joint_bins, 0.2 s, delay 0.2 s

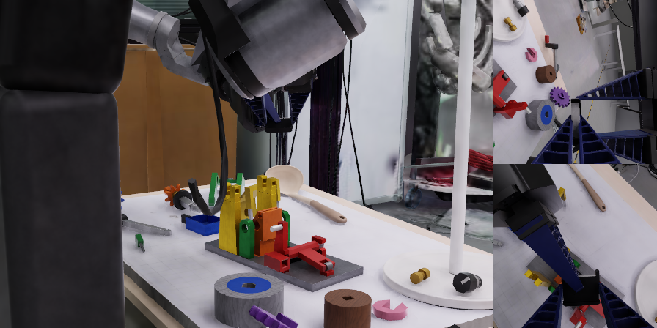R joints -24 -33 45 -138 -24 83 -76, 288 2 231, 39 49 -78, 82 -58 5, 40. L joints -29 50 -47 -89 131 52 115, 292 14 223, -2 -95 -32, -26 -30 92, 8. Camera -261 -909 385, 47 86 -21, 88 -48 0

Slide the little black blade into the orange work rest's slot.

128 128 128 128 128 128 128 0 128 128 128 128 128 128 128 60
